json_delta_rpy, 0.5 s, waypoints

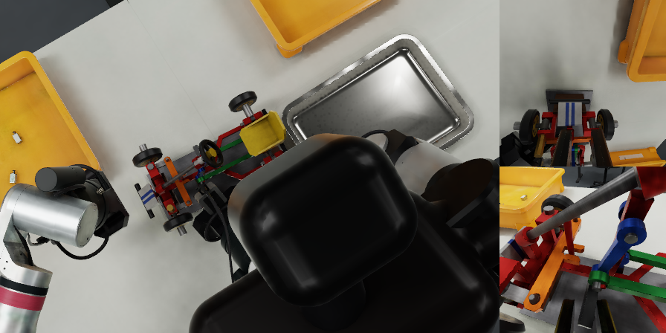R 274 49 70, 85 15 -51, 17 -98 1, 20. L 341 200 165, 9 -24 -97, 100 0 9, 18. Camera 89 63 1285, 15 -9 -98, -53 -85 0

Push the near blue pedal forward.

{"right": {"position": {"x": -1.5, "y": -12.1, "z": 1.1}, "rotation": {"roll": 0.1, "pitch": -0.1, "yaw": 0.0}, "grip": 0.39}, "left": {"position": {"x": -0.1, "y": 0.1, "z": -0.2}, "grip": 0.38}}
